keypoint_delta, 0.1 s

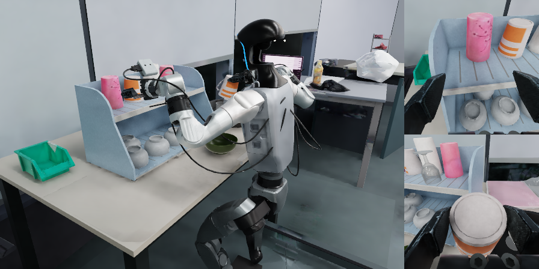R 130 267 1329, -94 16 30, 31 5 95, 63. L -219 237 959, -72 26 64, 66 1 75, 83. Camera 528, 0 37 93, 100 0 0

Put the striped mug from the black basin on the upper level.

R487500490504494504486495471 L499502499503501504498502497
